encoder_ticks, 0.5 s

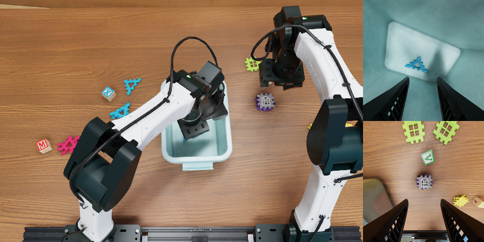R joints 5 121 104 -74 0 5, 401 -219 114, -3 0 -100, -2 -100 0, 59. L joints -38 113 83 -58 1 30, 292 15 82, 3 -4 -100, -93 -38 -1, 51. Camera 13 33 896, 34 1 -94, 0 -100 -1
2104,3420,3227,1201,2043,2107,59,1619,3331,2998,1384,2055,2385,51

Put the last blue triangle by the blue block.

2104,3420,3227,1201,2043,2107,59,1585,3314,2980,1400,1980,1813,51
